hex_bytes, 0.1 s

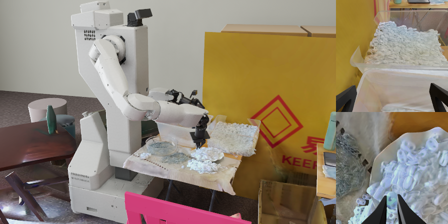R 172 830 1686, -6 96 26, 98 1 22, 13. L 221 721 2016, 88 37 -30, -33 1 -95, 89. Camera 902, 0 34 94, 100 0 0

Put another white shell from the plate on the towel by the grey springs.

7A17797DD8098097BAEBC800800800800800800026
